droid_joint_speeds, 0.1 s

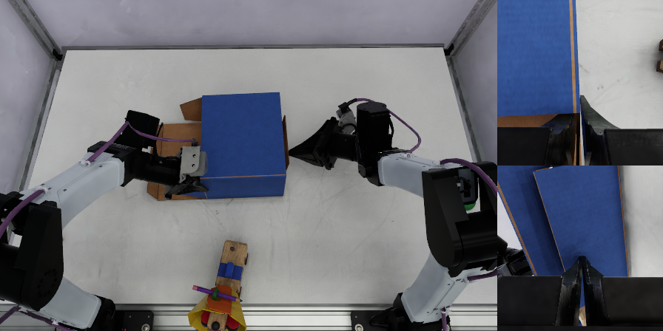R joints 9 108 51 17 -44 59, 380 -100 81, 43 78 -45, -19 -41 -89, 0. L joints -15 97 55 -27 56 65, 290 105 80, -1 -85 -53, -100 1 0, 3. Camera -25 -3 869, 42 1 -91, 0 -100 -1

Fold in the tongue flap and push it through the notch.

[0.10, 0.05, 0.00, 0.11, 0.10, 0.08, 1.00, 0.00, 0.00, 0.00, 0.00, 0.00, 0.00, 1.00]
